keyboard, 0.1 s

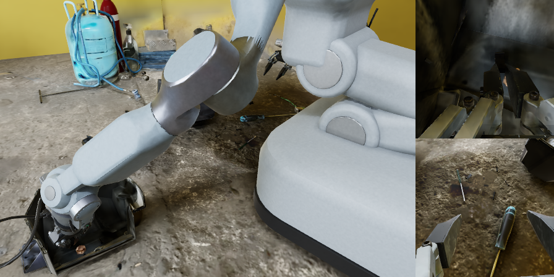R 267 474 1293, -57 68 -45, -62 -1 78, 70. L -358 658 557, -32 90 29, 66 0 75, 9. Camera 690, 0 52 85, 100 0 0

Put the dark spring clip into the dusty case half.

L> s1 x9
